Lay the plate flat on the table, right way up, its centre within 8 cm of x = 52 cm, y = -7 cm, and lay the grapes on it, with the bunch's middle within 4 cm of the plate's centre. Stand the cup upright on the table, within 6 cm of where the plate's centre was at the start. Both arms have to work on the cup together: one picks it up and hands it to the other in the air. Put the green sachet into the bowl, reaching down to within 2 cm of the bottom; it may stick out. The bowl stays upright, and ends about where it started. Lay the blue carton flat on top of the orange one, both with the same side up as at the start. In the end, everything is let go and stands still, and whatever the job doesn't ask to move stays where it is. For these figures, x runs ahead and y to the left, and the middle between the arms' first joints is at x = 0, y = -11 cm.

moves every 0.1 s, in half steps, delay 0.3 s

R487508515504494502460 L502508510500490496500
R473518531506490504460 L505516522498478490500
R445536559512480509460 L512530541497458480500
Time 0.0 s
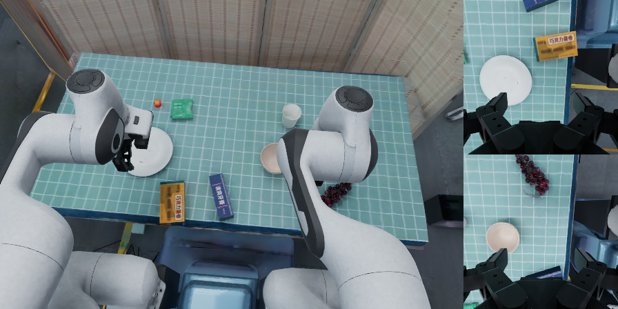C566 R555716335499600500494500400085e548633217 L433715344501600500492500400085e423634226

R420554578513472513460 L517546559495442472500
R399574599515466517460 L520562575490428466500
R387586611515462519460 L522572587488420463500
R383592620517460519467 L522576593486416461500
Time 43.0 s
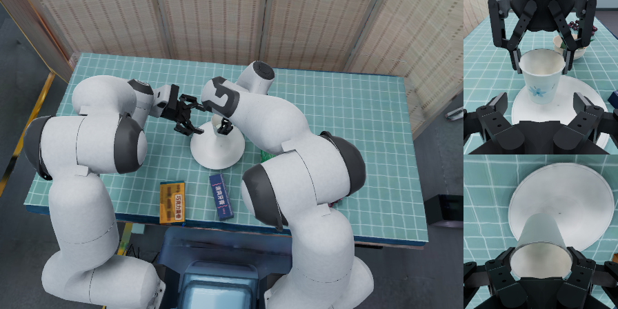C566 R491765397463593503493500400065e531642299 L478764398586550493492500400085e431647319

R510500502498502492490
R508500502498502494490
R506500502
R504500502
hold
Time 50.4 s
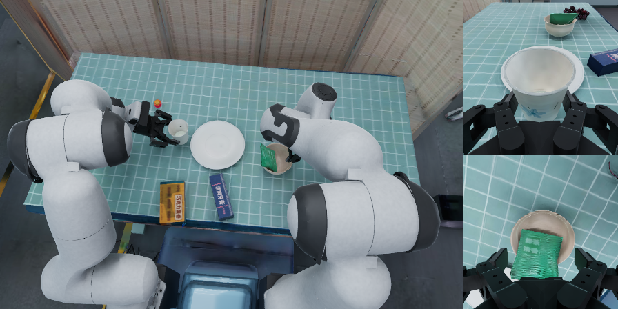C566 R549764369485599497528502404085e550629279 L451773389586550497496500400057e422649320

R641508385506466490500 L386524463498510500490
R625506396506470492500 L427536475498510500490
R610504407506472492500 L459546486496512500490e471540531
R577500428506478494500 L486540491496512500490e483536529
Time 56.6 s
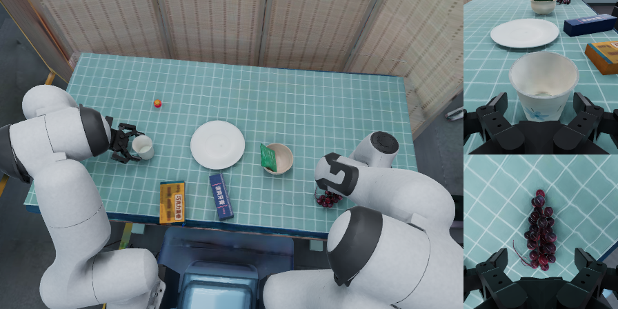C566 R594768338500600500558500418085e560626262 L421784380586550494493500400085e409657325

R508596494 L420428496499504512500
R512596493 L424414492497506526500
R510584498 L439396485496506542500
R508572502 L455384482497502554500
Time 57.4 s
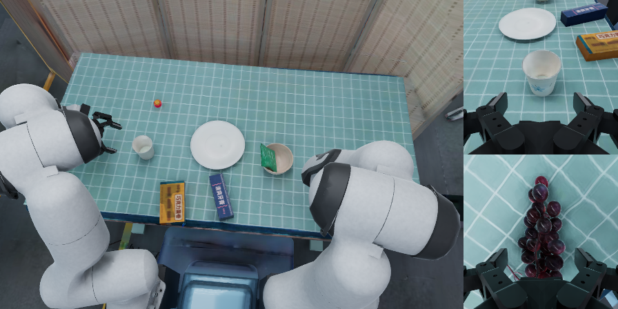C566 R592787337500600500559500419085e558631284 L402766381574567496492502400085e410645313

R510504506 L491508482490500508500
R508504504 L489516488490500506500
R508506504 L490514492490500506500
R506506502 L490512496490500506500
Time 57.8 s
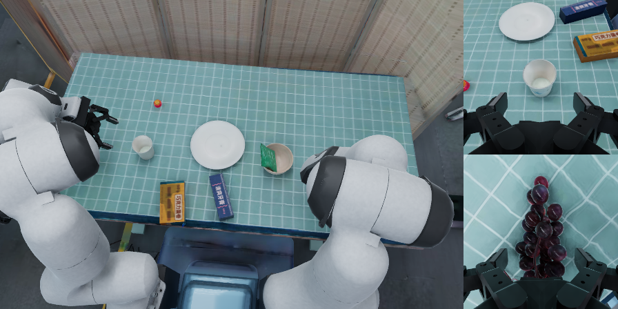C566 R593789338500600499559499419085e558633288 L403756379566575498492504400085e414636302

R502506500 L490510498492500504500
R500506500 L492508502494500504500
L494506504
L494504506
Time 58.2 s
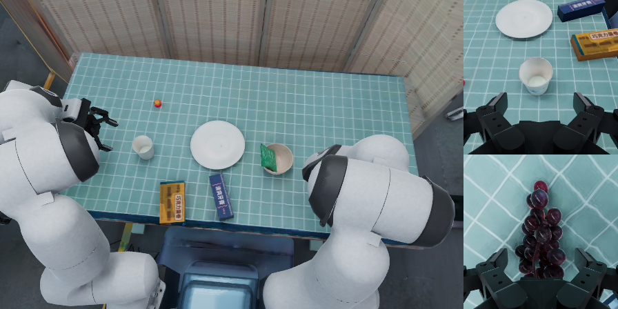C566 R594789338500600500559500419085e558633288 L402757378565576496493502400085e415636302

L496500506
L498500504
hold
hold
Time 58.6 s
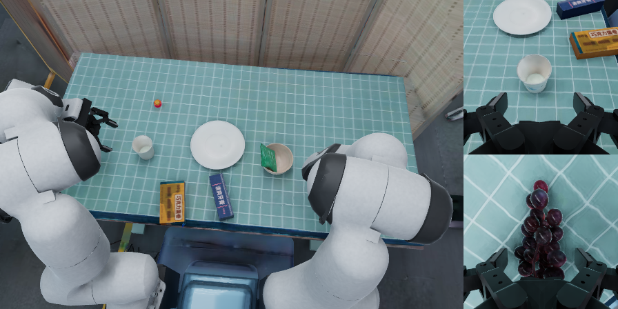C566 R594790338500600500559500419085e558633289 L402758378564577495493500400085e415636302

hold
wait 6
R498496500500500500460
R500496500500500500460
R500496500500500500460
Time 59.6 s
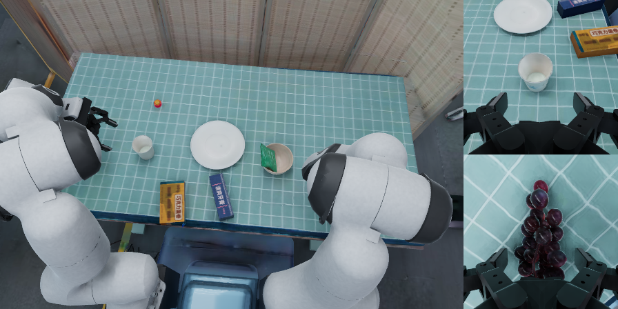C566 R594790338500600500559500419085e558633289 L401758378564577495493499400085e415636303

R500496500500500500460
R500498498500500500460
R498498498500500500460
R498498498500500500460
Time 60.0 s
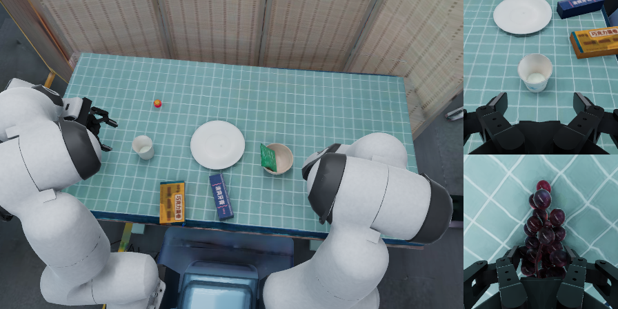C566 R594789338500600500559500419053e558633289 L402758378564577495493499400085e415636303

R498498498500500500460
hold
hold
hold
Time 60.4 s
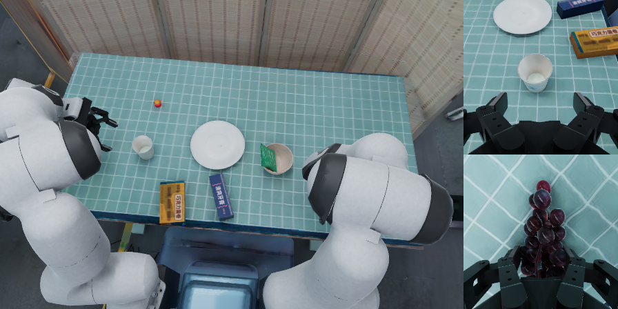C566 R594789338500600500559500419051e558633289 L401758378564577495493499400085e415636303

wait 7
R494476500
R492452500
R469414513
R445384525
R410364538506502504490
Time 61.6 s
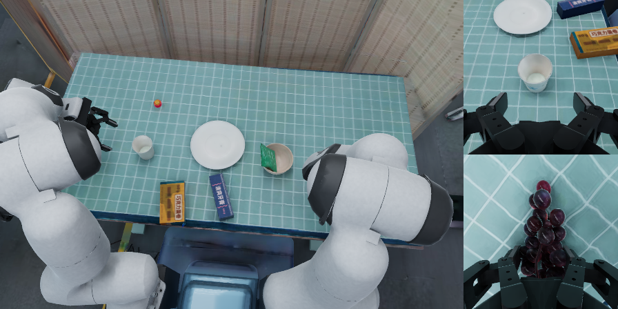C566 R594789338500600499560499420051e558632287 L401758378564577495493499400085e415636303

R388354547508502504490
R370366554508500504490
R363382561506500502490
R353418569
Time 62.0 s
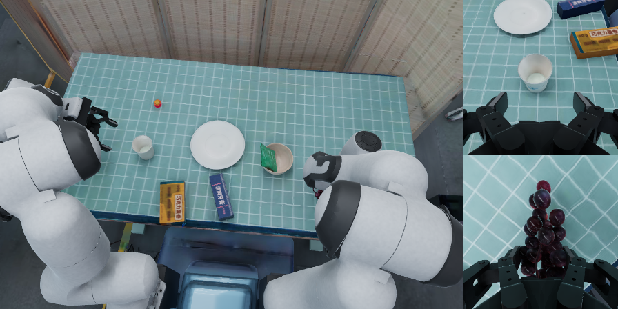C566 R587774342501600497559497420051e558627272 L401758378564577495493499400085e415636303

R350448579
R346478587
R340496592
R338510598
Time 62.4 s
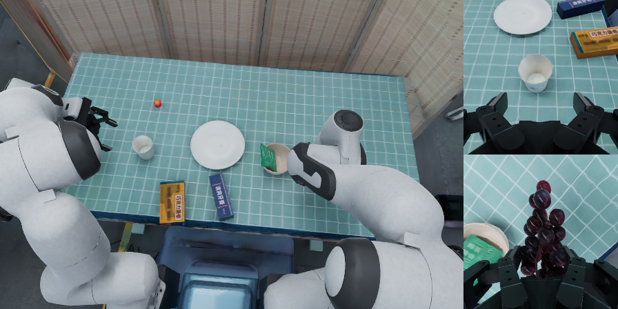C566 R565757349498600500559501420051e559625255 L401758378564577495493499400085e415636303

R339518602
R337528606496504498490
R333534608494504498490
R333556604494504500490
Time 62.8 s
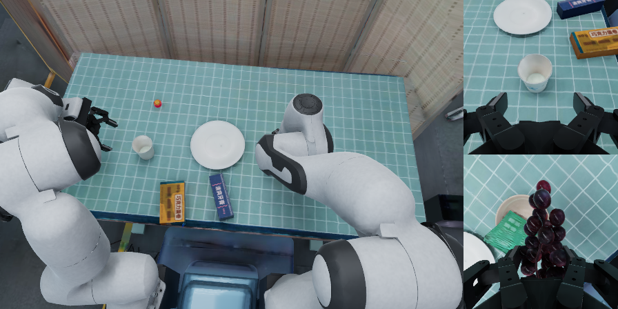C566 R538752360499600502560502420051e553625261 L402758378564577495493499400085e415636303

R335576602494502500490
R342604597
R348624595
R364630588
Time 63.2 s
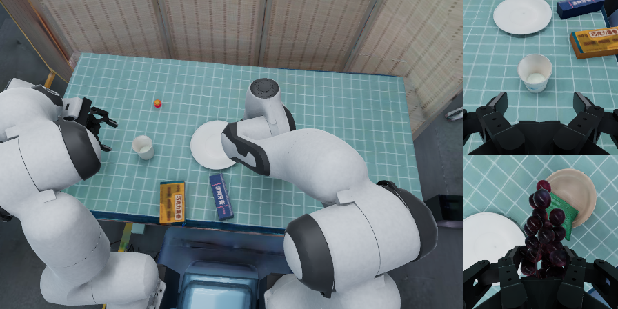C566 R517754370500600502560501420051e544628274 L402758378564577495493499400085e415636303

R378630580498504504490
R405608565498504506490
R426586554498504506490
R452556540500504506490
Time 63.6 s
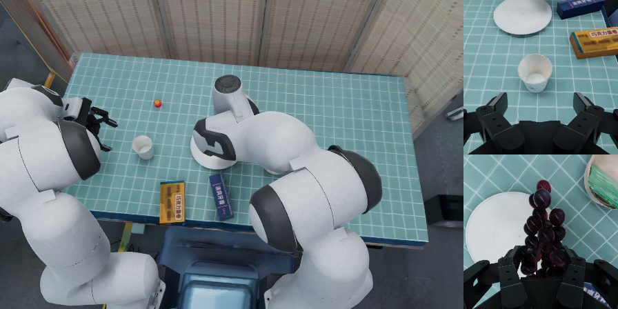C566 R498766380502600500561499420051e533636290 L402758378564577495493499400085e415636303

R465534530500504506490
R473522521500504506490
R477518517500504506490
R477520513498504506490
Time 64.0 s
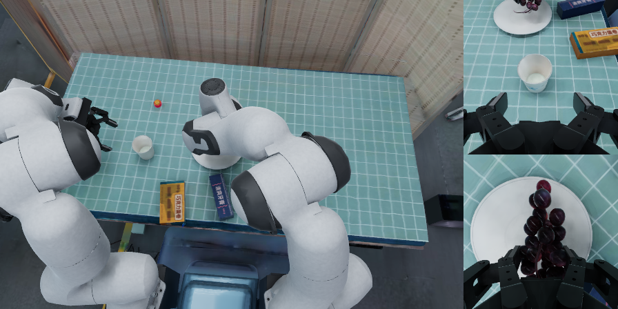C566 R490777385503600500561498421051e526643299 L402758378564577495493499400085e415636303

R479520513498504506490
R480522511498504506490
R486520511
R492516508
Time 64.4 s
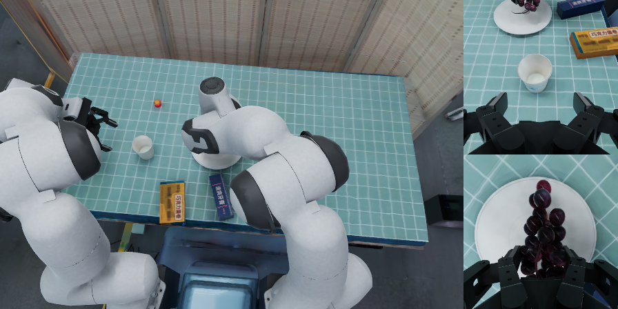C566 R489777386502600500560499420051e525644300 L402758378564577495493499400085e415636303

R498508506
R502500504
R504494502
R502492498
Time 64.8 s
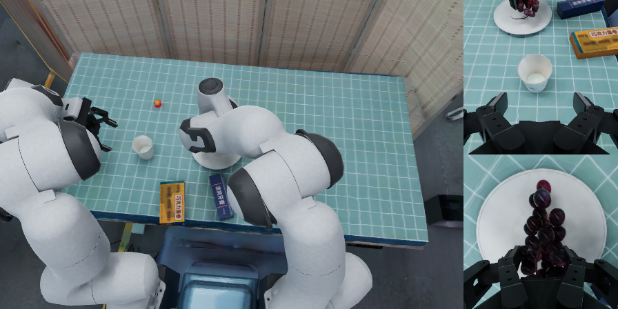C566 R486780387500600499559499419051e524646302 L402758378564577495493499400085e415636303

R502492496
R500494494
R502494494
R502494494
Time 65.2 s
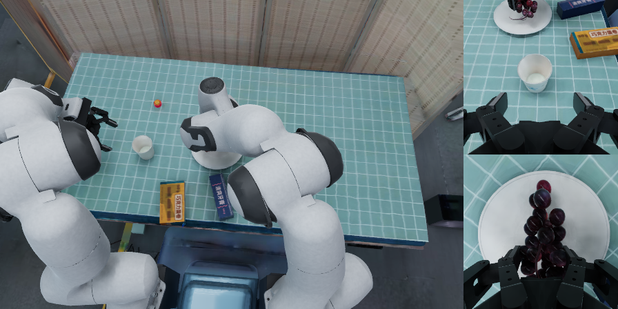C566 R487780388500600499558500419051e524647303 L402758378564577495493499400085e415636303

R504494496
R504494496
R504506496
R506518496
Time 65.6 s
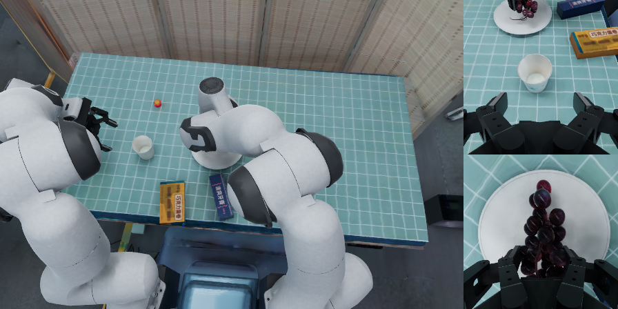C566 R486780388500600499559500419051e524647303 L402758378564577495493499400085e415636303

R508530496
R508542496
R506548500
R504552502
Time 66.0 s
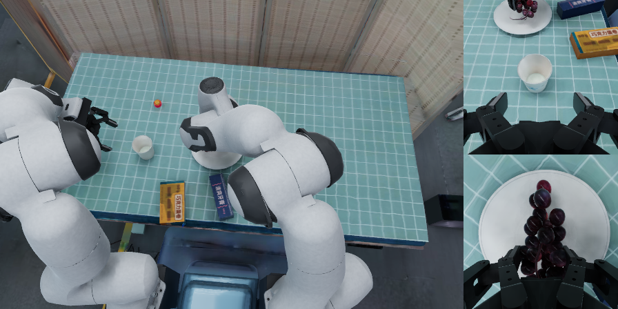C566 R486780388500600499559500419051e524647303 L402758378564577495493499400085e415636303

R502544504
R500534504
R498524504500500500534
R496516504500500500534
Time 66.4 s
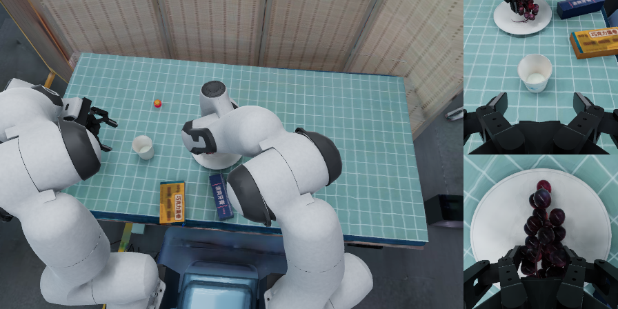C566 R488784387500600499559500419051e524648304 L402758378564577495493499400085e415636303

R496514504500500500534
R498510506500500500528
R498508506500500500515
R498504506
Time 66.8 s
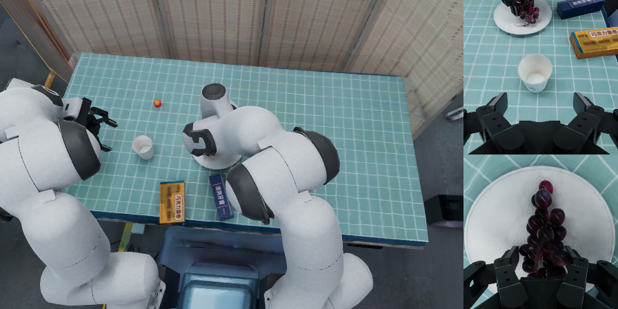C566 R488786387500600499559500419064e523649305 L402758378564577495493499400085e415636303

R498502504
hold
hold
hold
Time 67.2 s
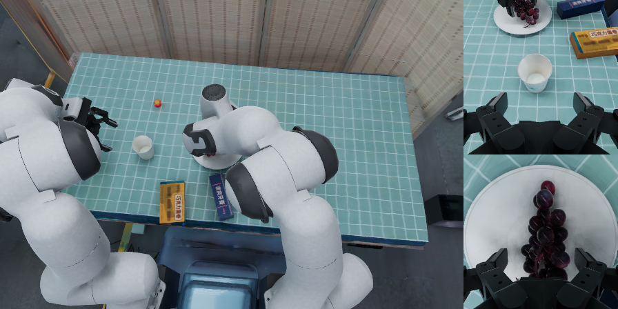C566 R488787387500600499559500419085e523650305 L402758378564577495493499400085e415636303

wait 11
R502476498
R502456500
R502428492500496500500
R503404482500492500500
R508402450502468500491
